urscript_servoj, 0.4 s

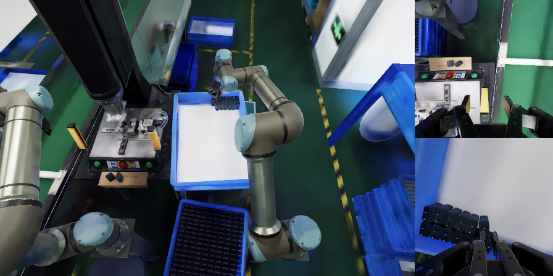R joints 102 -46 62 -112 -88 -8, 749 -79 111, 8 6 -100, -36 93 3, 13. L joints 110 -104 103 -93 -92 21, 340 643 337, 8 0 -100, 0 100 0, 59. Camera -145 -28 1070, 54 0 -84, 2 -100 1
servoj([1.7775, -0.7983, 1.0777, -1.9510, -1.5367, -0.1483]) # right
rq_move(216) # right
servoj([1.9256, -1.8187, 1.7923, -1.6313, -1.6089, 0.3656]) # left
rq_move(83) # left

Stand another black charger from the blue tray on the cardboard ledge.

servoj([1.7700, -0.7703, 1.0795, -1.9810, -1.5349, -0.1617]) # right
rq_move(217) # right
rq_move(81) # left
